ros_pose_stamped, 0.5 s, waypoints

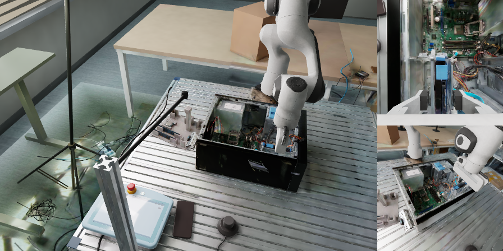R 477 429 180, 0 -1 -100, -79 -61 0, 35. Camera 1258 901 988, -44 -62 -65, -82 58 0
pose: {position: {x: 0.4774, y: 0.4286, z: 0.1802}, orientation: {x: 0.897, y: -0.442, z: 0.003, w: 0.002}}
gripper: {position: 0.0354}

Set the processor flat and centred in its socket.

pose: {position: {x: 0.5060, y: 0.3657, z: 0.2375}, orientation: {x: 0.945, y: -0.328, z: -0.015, w: 0.002}}
gripper: {position: 0.0413}
